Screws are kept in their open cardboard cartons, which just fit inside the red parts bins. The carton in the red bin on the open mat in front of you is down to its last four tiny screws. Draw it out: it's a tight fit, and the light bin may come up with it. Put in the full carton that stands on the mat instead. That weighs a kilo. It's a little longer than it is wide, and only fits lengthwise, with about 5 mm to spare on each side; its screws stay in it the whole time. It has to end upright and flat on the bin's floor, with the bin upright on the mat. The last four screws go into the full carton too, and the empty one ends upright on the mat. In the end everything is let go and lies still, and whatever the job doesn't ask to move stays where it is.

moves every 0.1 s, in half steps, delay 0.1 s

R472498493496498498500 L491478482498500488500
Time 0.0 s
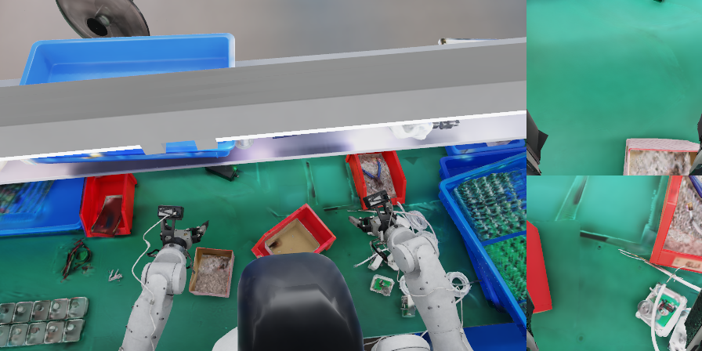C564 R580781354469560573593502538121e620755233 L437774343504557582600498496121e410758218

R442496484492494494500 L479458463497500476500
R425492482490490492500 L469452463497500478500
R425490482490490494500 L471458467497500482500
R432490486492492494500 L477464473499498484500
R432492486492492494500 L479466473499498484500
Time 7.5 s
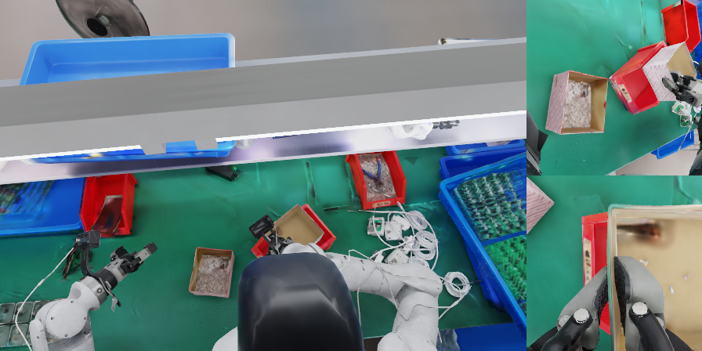C564 R504780324468583545578497562002e599749286 L419736312545548575574433498121e402743196

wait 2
R494482500490502500498
R488464498478502499498
R478452501472504501498
R480454503470504499498
R478456501468504497498
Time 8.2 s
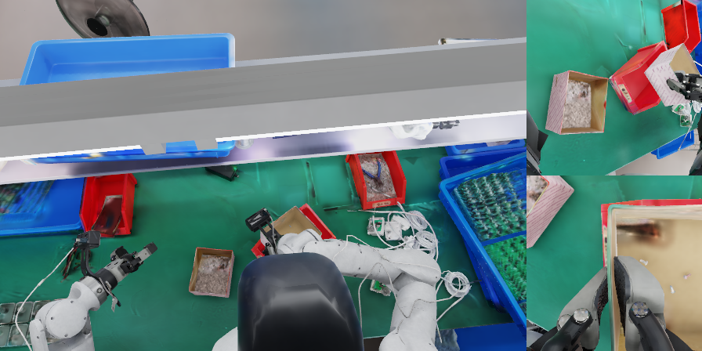C564 R501774322468591528579509560002e595740294 L419736312545548575574433498121e402743196

R478458501468504497498e474422549
R478460501468504497498
R478462501468506499498
R474468499468510501498
R476472499468512503498
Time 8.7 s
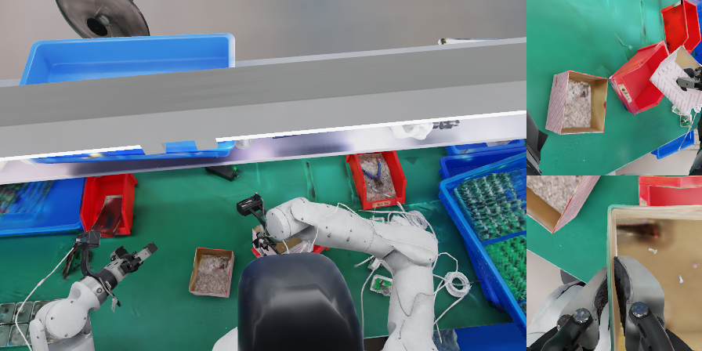C564 R494764320469595499582527551002e589725304 L419736312545548575574433498121e402743196

R476476497468516507498
R474480497470520509498
R472486495474522513498e496504500
R474492495476522515498e518468505
R480500499480526513498
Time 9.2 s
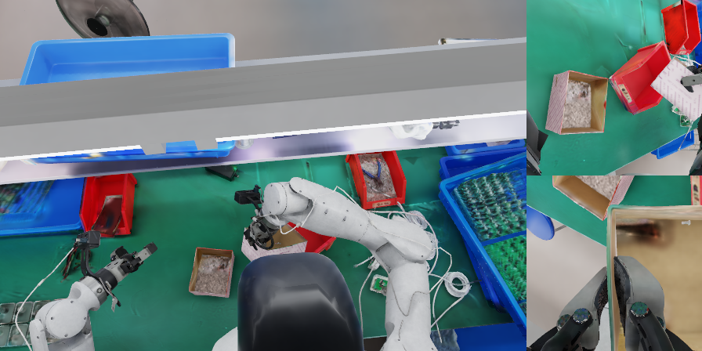C564 R487758317458588478584547527002e585722306 L419736312545548575574433498121e402743196

R486502508484530511498
R486504504484530511498
R484504499482528513498
R480504497482526515498
R478506497483526517498
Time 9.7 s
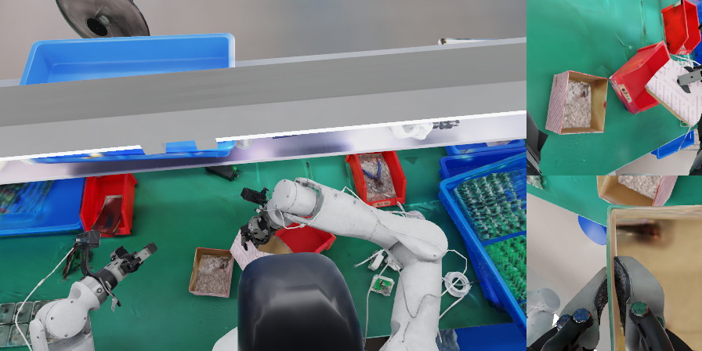C564 R481757318442578476581559500002e592716305 L419736312545548575574433498121e402743196

R474504495483526519498
R470506495483526521498e517544481
R466506497487524526498e517536481
R466512499489522526498
R462512497489522528498
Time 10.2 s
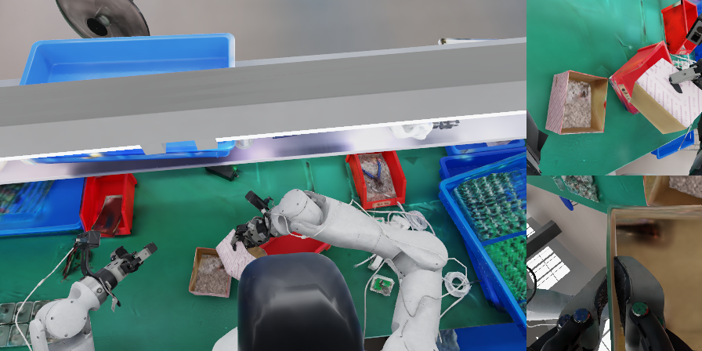C564 R473758318422560484562573472002e596729300 L419736312545548575574433498121e402743196

R460512497491522528498
R462512495493518526498e501538480
R466512495495514524498e497530484
R474512495497510518498
R484510495498506508498
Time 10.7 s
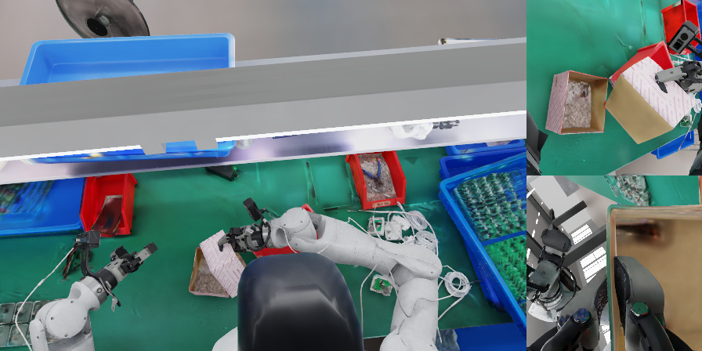C564 R464759318408540496538583460002e596739295 L419736312545548575574433498121e402743196

R486508498498506508498
R484506499498506510498
R486508500498506510498
R486506500498506510498
R486508498498506508498
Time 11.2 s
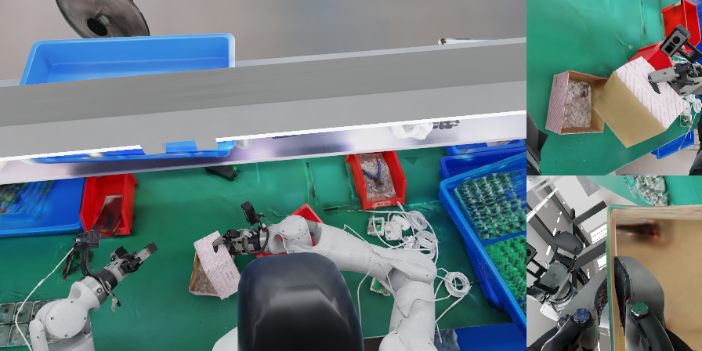C564 R459760318405530501527586457002e595744292 L419736312545548575574433498121e402743196

R486508500498506508498
R490506498498504506498
R496506498
R498504500
hold
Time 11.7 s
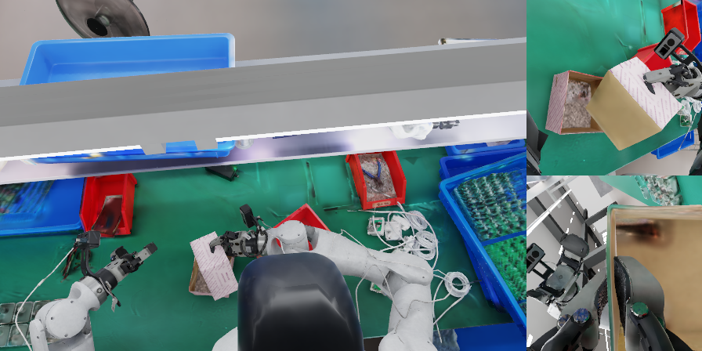C564 R457761318403525504521587455002e594747290 L419736312545548575574433498121e402743196

hold
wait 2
R500508496496506508498
R502516494492512514498
R508530490485518518498
R512532490483520521498
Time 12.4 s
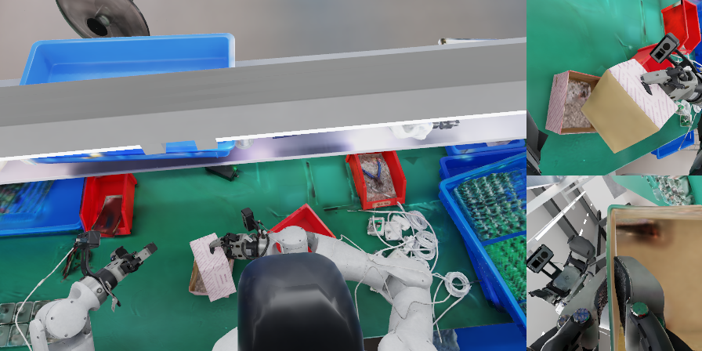C564 R457762318402520507514586452002e594749288 L419736312545548575574433498121e402743196

R520534489483520523498
R526532491485522524498
R532532493487522522498
R534530495487522522498
R522520499492512514498
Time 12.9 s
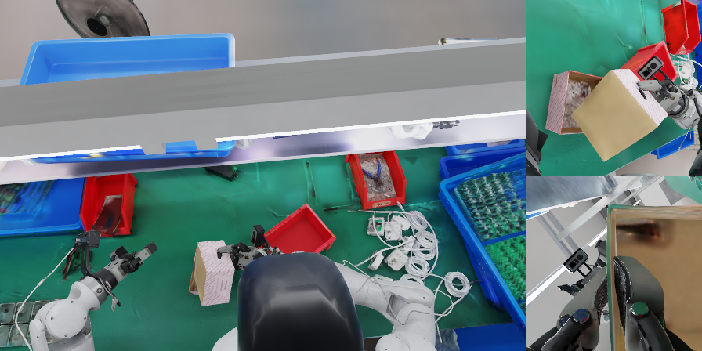C564 R462769316403500525485580442002e598758275 L419736312545548575574433498121e402743196

R520520499492514514498
R524512505493520518498
R514518496494512512498
R510512500494512512498e491520464
R512508504493516516498e487522460
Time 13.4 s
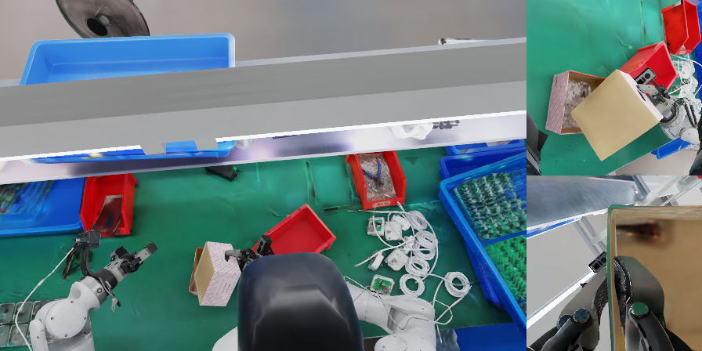C564 R468773316409488540464572440002e598763266 L419736312545548575574433498121e402743196

R512512500492516514498
R508510500496510508498
R506506504496510508498
R510506506496512512498
R510510502494514514498
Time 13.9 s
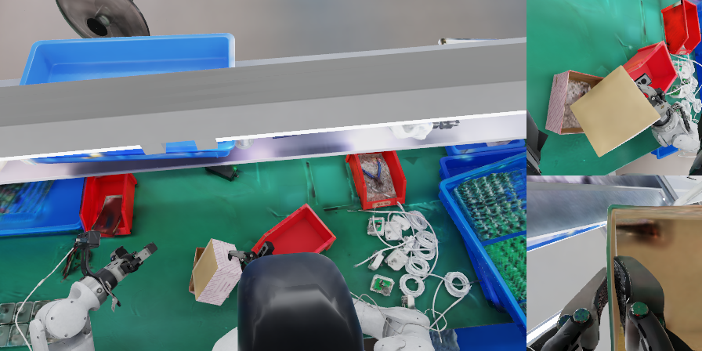C564 R470775317416481551450564442002e595767259 L419736312545548575574433498121e402743196

R508512502494512510498
R502506500498504504498
hold
R502498504
R502496504
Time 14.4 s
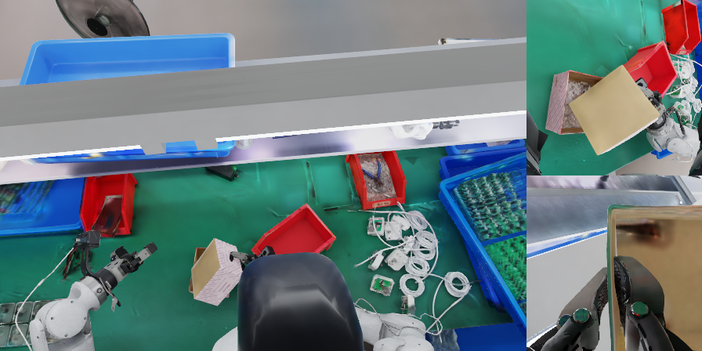C564 R471777317421478557443560444002e593769256 L419736312545548575574433498121e402743196

R502496504
hold
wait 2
R492488504504498490498
R482478507509494480498
R474464509513490474498
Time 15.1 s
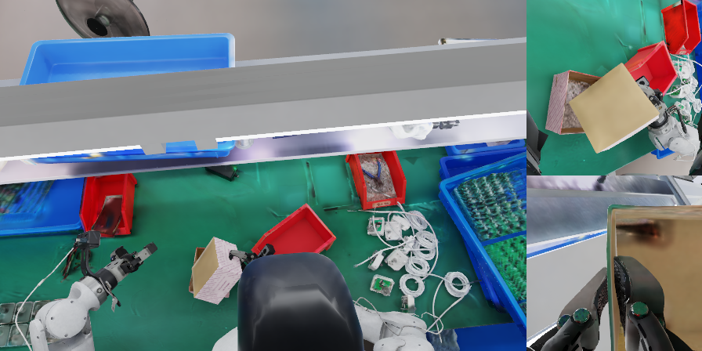C564 R470776318419481555447564444002e594768258 L419736312545548575574433498121e402743196

R472460511517488471498
R474454511519488469498
R474456511517490469498
R476458511517490469498
R476460509519490469498
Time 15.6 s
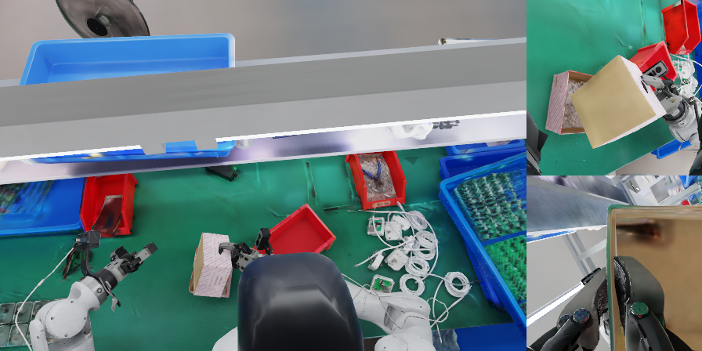C564 R463767320411499545474583450002e595763270 L419736312545548575574433498121e402743196

R480462513521490469498e489480542
R480464513519490471498e483480541
R483466519519490471498
R483470521521490471498
R485474526521490471498
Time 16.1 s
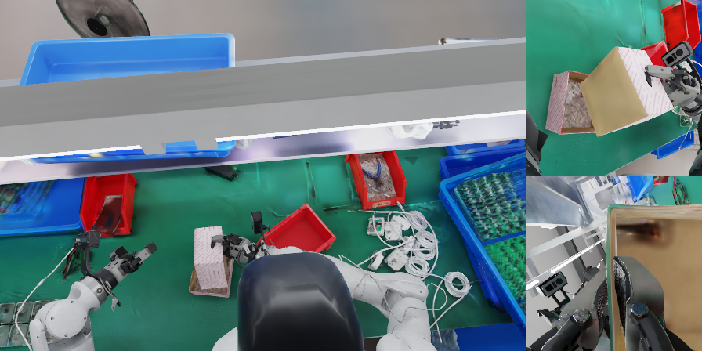C564 R458760324410520538505593464002e592756281 L419736312545548575574433498120e402743196

R487484526519490469498
R491490530519490469498
R491494530519490471498
R493500532519488471498e475462537
R495506534519488469498
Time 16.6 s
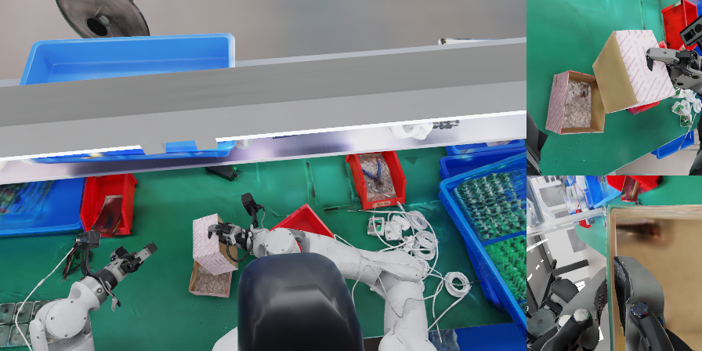C564 R456758330415540534535592482002e587746293 L419736312545548575574433498120e402743196

R497510536517488469498
R499512534519488469498
R501518536519488469498
R501522536519488469498
R501530536519488467498
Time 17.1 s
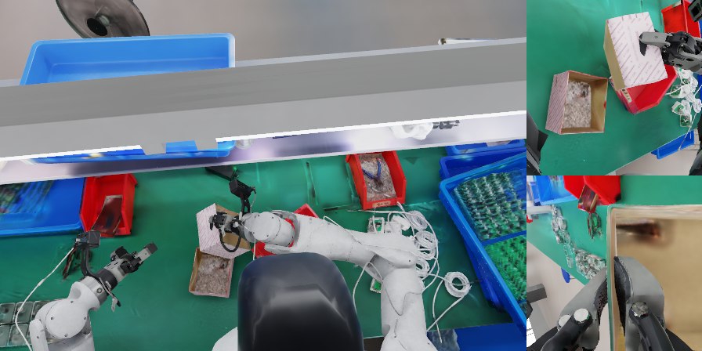C564 R456762339425558532561579501002e581733302 L419736312545548575574433498120e402743196

R499536536519486467498e465428531
R499542536519486469498e461430527
R503546538521488469498
R503556534519486467498
R501560532519486469498
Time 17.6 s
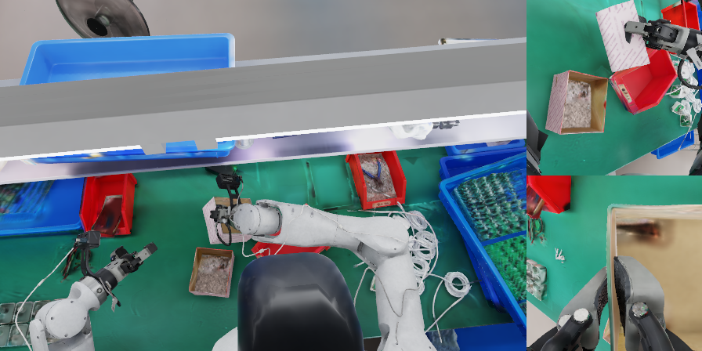C564 R456772347440572534580557521002e571719308 L419736312545548575574433498120e402743196

R505564532521486469498
R507568526519486469498
R509570522519486469498
R511570522519486469498
R508544512511492480498
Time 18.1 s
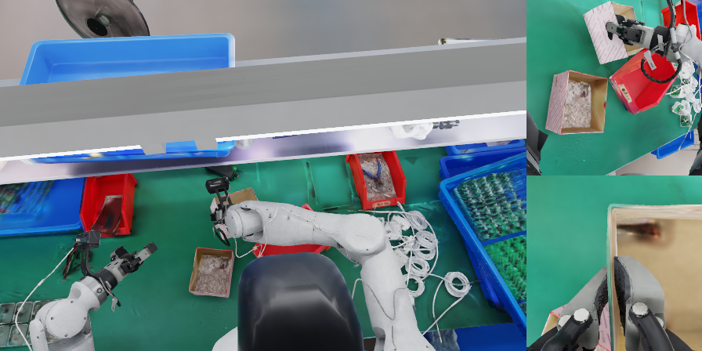C564 R457787353455580540587531538002e559714308 L419736312545548575574433498120e402743196

R508544512511494480498
R512556514515490474498
R508546506511490480498
R506540504508494486498
R508540508508496486498
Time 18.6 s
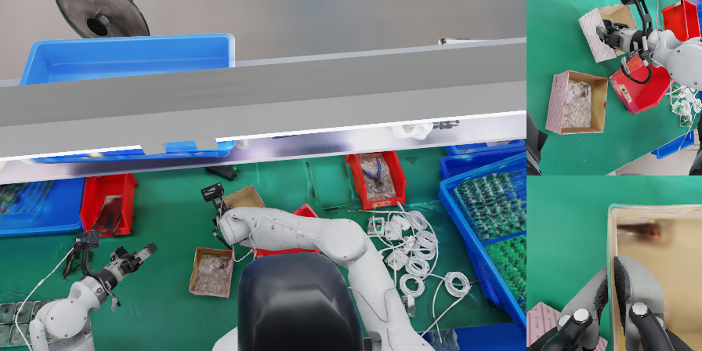C564 R460801356468583546588508547002e549715306 L419736312545548575574433498120e402743196

R506540502506494488498
R504530502504494490498
R504524502504496492498
R502520502
R500518500
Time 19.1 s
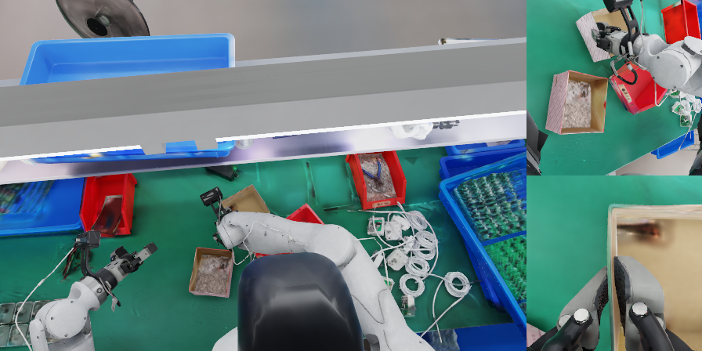C564 R461808357473583548586498551002e544718303 L419736312545548575574433498120e402743196

R500516500
R498514500
R500516500
R500516500
R500510500
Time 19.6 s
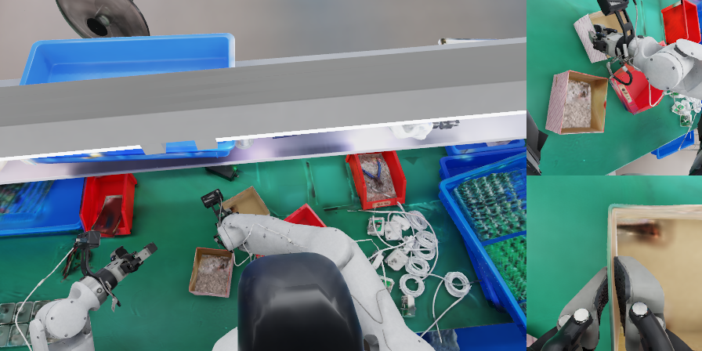C564 R461811357474583549586498551002e543720302 L419736312545548575574433498120e402743196

R498504502500500500528e502514496
R498500502500500500528e502512498
R500502498498502500520
R502502500500500500505
hold
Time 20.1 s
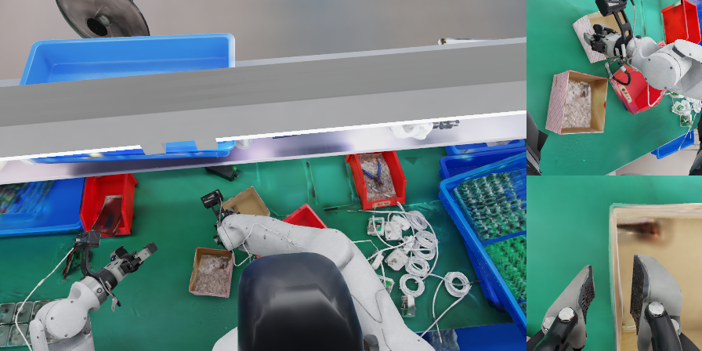C564 R461812357474584548586498551029e543722302 L419736312545548575574433498120e402743196

hold
hold
hold
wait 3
R500460500
R500422500
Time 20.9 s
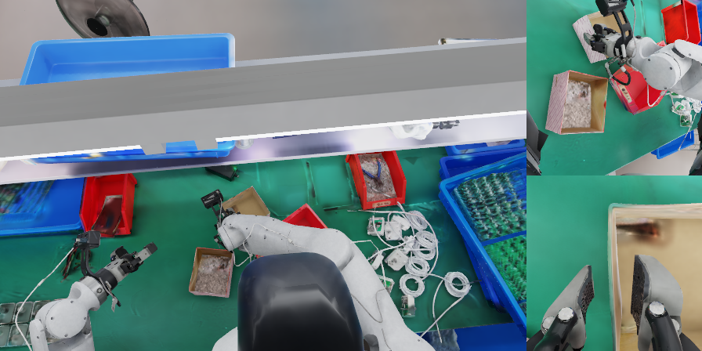C564 R461812357474584548586498551029e544721302 L419736312545548575574433498120e402743196

R496396506502500502507
R496398504502500500507
R498398504502500500507
R498398504e522448511
R498436504e514474506
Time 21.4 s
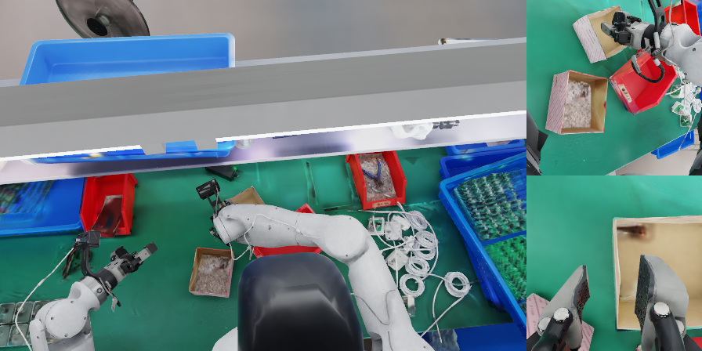C564 R461789357474584548586497551037e548708306 L419736312545548575574433498120e402743196

R496476502
hold
hold
hold
R494500486496490498510
R489502472494478496510
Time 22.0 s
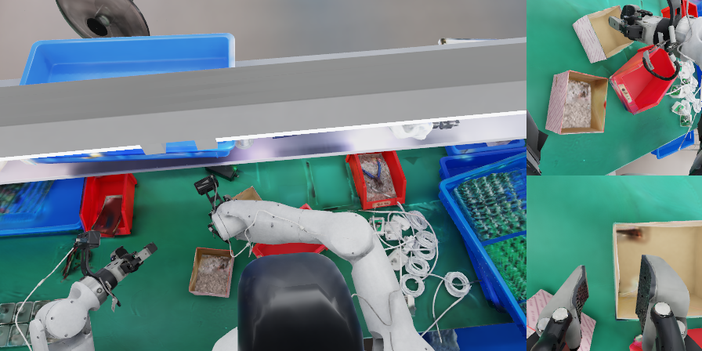C564 R461783357473584548585498552040e550704307 L419736312545548575574433498120e402743196

R485502464492468494518
R485502458490464492513
R483500457492464492519
R481502453492464492514
R481504453492464492520
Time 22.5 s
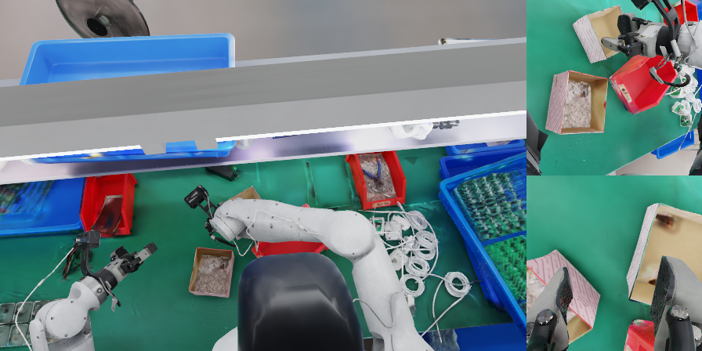C564 R456784345466589531566499575067e549700307 L419736312545548575574433498120e402743196

R483502457492464492514
R483502457492462492520e488508496
R481502457492462492514e484514495
R485502472492480498508
R487500476494484498513
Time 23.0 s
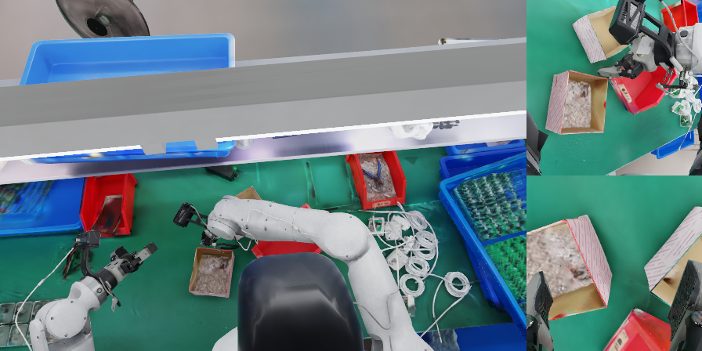C564 R452784335465593513539501592095e546700306 L419736312545548575574433498120e402743196

R489502472494478496512
R485502470494478496507
R493502484496488498500
R492502488498490498513
R492502486498488498513
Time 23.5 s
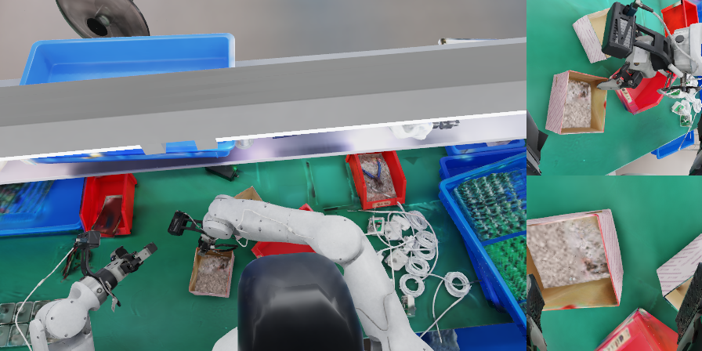C564 R450785328467594503523505597109e543701304 L419736312545548575574433498120e402743196

R493502484498488498508e494520498
R496502486498490498500e496522498
R491502482494490500500
R492502486496490498500
R492500488498492498500
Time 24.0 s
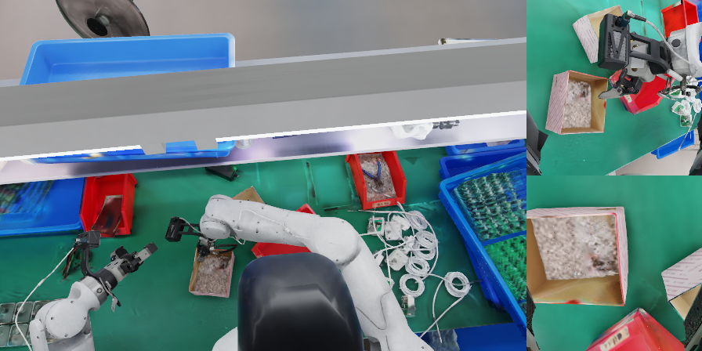C564 R449785325468595498514507599119e541704304 L419736312545548575574433498120e402743196

R496500492
hold
hold
hold
R512528500504498492460
R526554503508496486460
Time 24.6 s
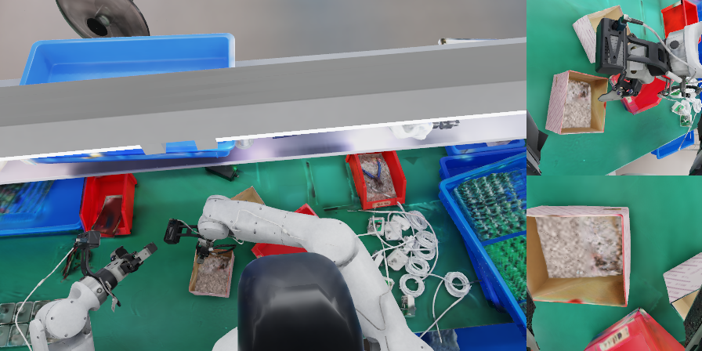C564 R448786324470595497511507599113e540705303 L419736312545548575574433498120e402743196

R522544501506498488467
R512546502504500494460
R510560504504498494464e494548492
R512562500502498494478e494552492
R502554492498500498479
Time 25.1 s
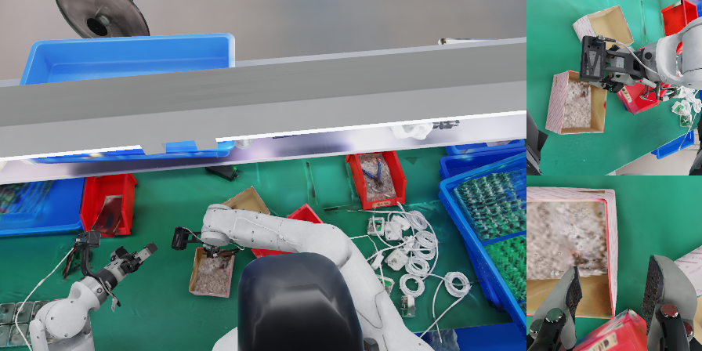C564 R453799325478598502509500600047e537711302 L419736312545548575574433498120e402743196

R498548496498500500484
R500544498500500500491
R502536500
R500522498e500526494
R500518500500500500493e500526494
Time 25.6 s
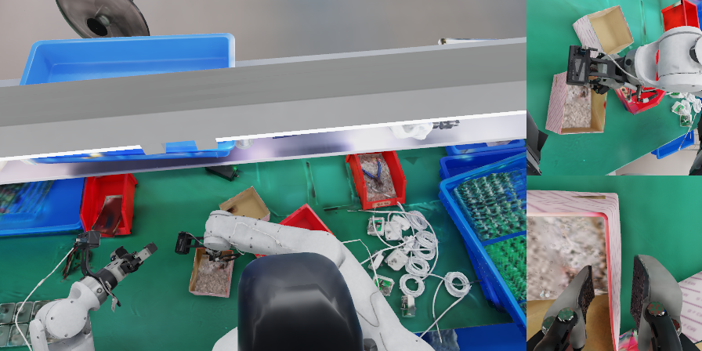C564 R453809325478598502509500600029e535718299 L419736312545548575574433498120e402743196

R498518496498502502493
R500518500498502500495
R500516502
R500514500
R500514500
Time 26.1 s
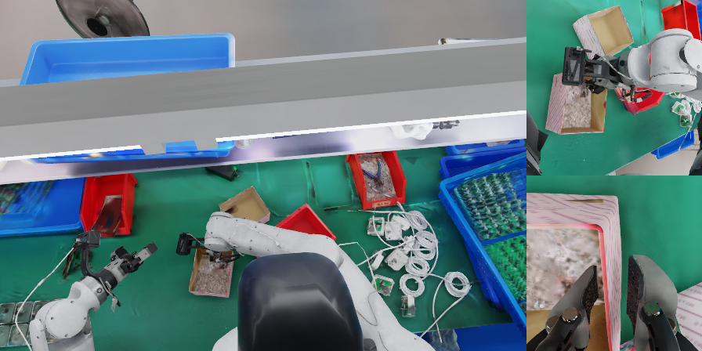C564 R453813324478598501510502600022e535722298 L419736312545548575574433498120e402743196

R500514500
R500510500502498500478e502516496
R500504500502498500478e504512498
R498502496498502502490
R498500496
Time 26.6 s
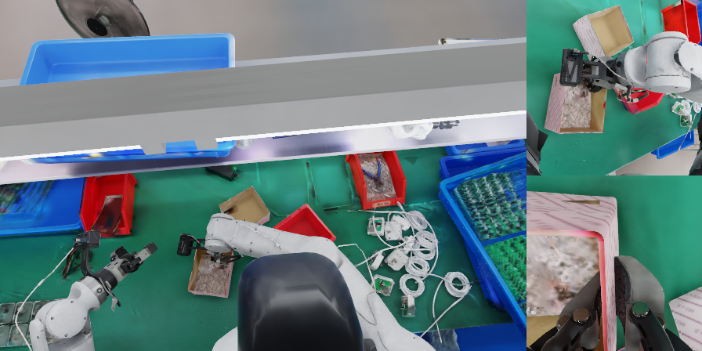C564 R453815325478598502509500600003e535725297 L419736312545548575574433498120e402743196

R498500496
R498500496
R498500496
R498500496
R498500496
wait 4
R498484496492498500498
R498468496486498502498
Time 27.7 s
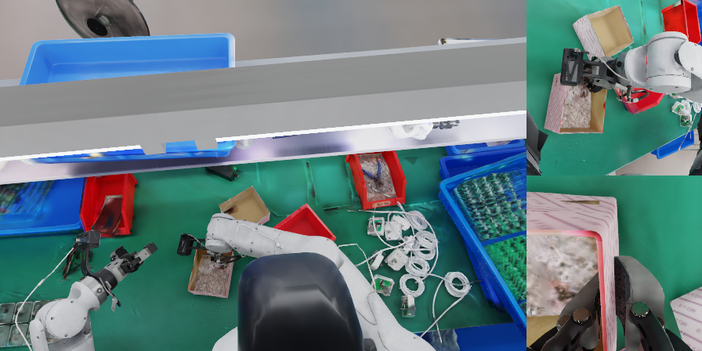C564 R453815324478598500509502600003e535724297 L419736312545548575574433498120e402743196

R498450510488502502497
R501438522490504502500
R507422534496510502500
R513412544502514502500
R526412551504516502496e545470529
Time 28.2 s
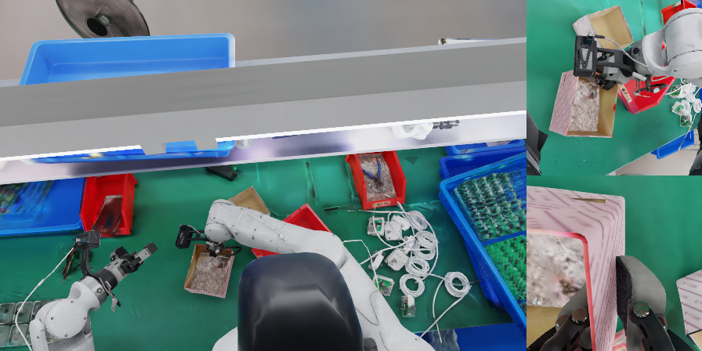C564 R454805324478597490512513598005e536721299 L419736312545548575574433498120e402743196

R538418553502518500496e553474530
R549436546502518502496
R555448538504518502496
R549464528502514500496
R551468524502514500496
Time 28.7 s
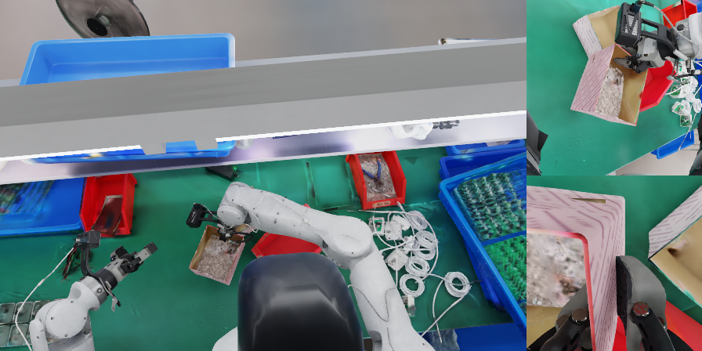C564 R465789333477597494527513595005e551715306 L419736312545548575574433498120e402743196

R559468518502518502496
R555470518504516502496
R556472516504514502496
R562472512502516502496e568474504
R558476514502516500496e560474502
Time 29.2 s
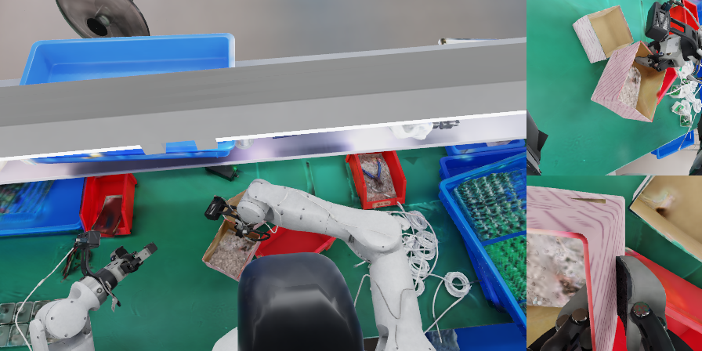C564 R480784335476597497541513590005e568712309 L419736312545548575574433498120e402743196

R560482516504516500496
R566484512504518500496
R560486514504516500496
R560486514504514500496
R566488514504518500496
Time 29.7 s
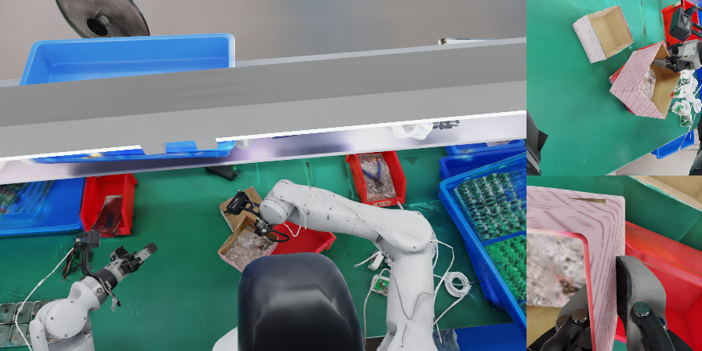C564 R495782336476597500553513584005e584709308 L419736312545548575574433498120e402743196

R562490516504516500496
R560492516504516502496
R568492516502518500496
R561492518502516500496
R559492518504516500496
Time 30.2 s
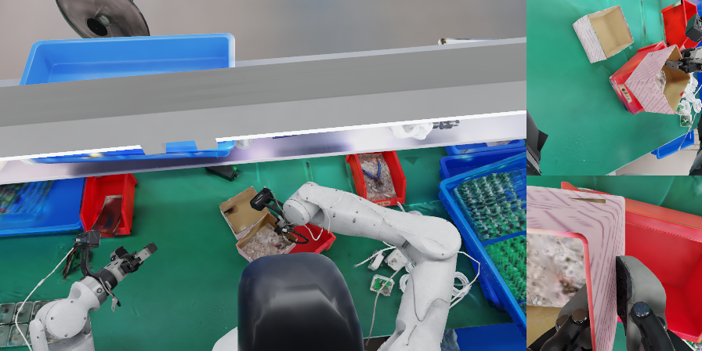C564 R510781337476597504564513576005e597709304 L419736312545548575574433498120e402743196

R561494518504518500496
R559494518504516500496
R534492515504510500496
R526492515504508500496
R529494517504508500496
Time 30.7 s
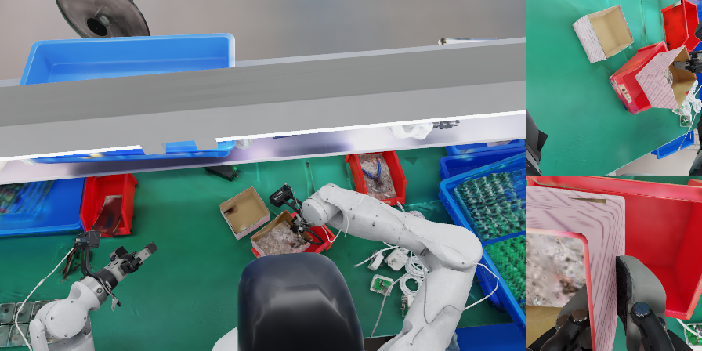C564 R523782338477597507573513567005e608709299 L419736312545548575574433498120e402743196

R533494517502510500496
R526494515502508500496
R520492515504506500496
R516492513504504500496
R516494513504504500496
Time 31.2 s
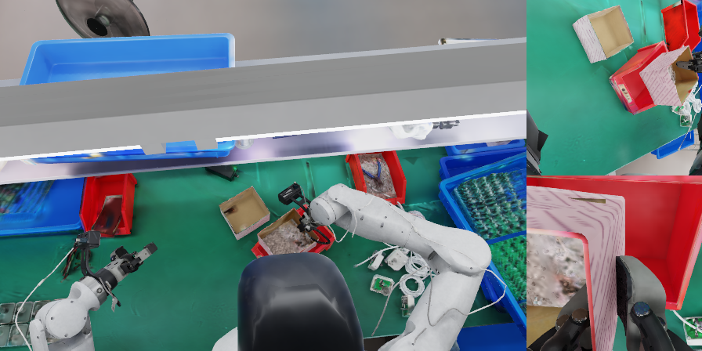C564 R529782339477597508577513563005e612709296 L419736312545548575574433498120e402743196

R518494515504506500496
R518494515504506500496
R514494512
R508492512
R504492512
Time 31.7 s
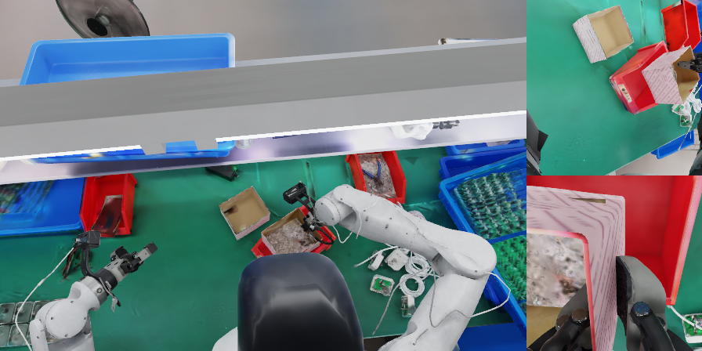C564 R532782339477597509578513561005e614709295 L419736312545548575574433498120e402743196

R504492512
R504492512
R504492512
R502494510
R500496506
R500496504
R500496502
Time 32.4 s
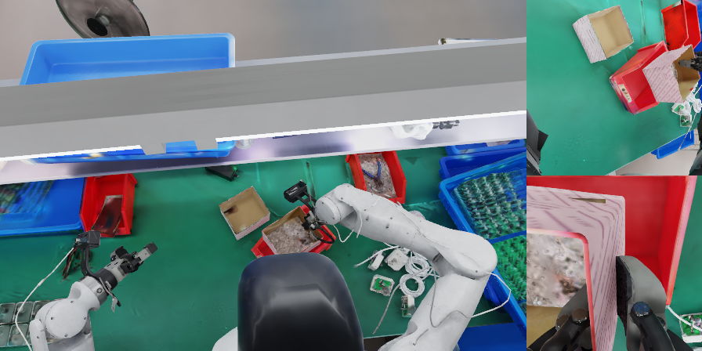C564 R533782341478597510579512561005e614708295 L419736312545548575574433498120e402743196

hold
hold
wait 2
R498506500500496500496
R498512502500492500496
R500514502
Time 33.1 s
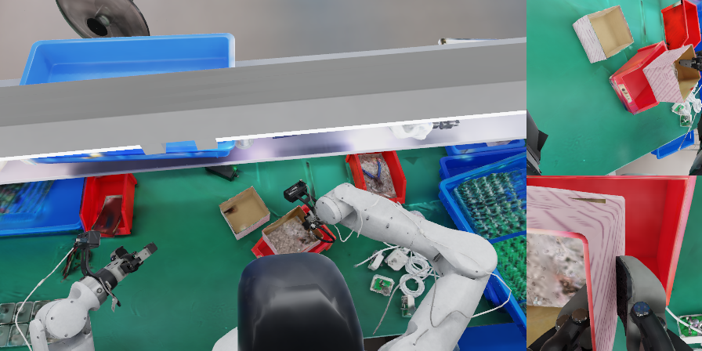C564 R532782341477597510577512562005e614708295 L419736312545548575574433498120e402743196

R500516500498494500496
R498518498498492500496
R500516498500494498496
R500510498
R500506496
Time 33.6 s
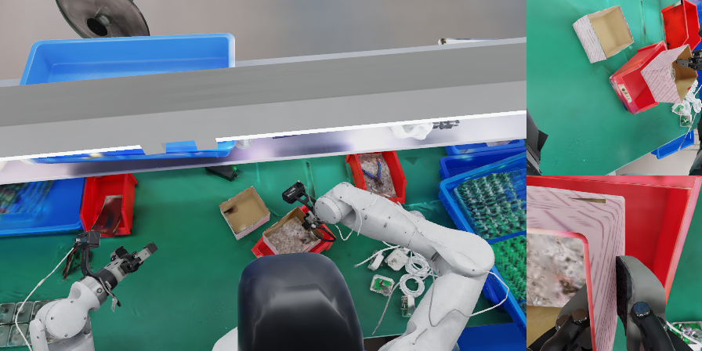C564 R532784342477597509574511566005e613709295 L419736312545548575574433498120e402743196

R500506496
R500506496
R500506498
R500504498
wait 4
R500516500
R500530500
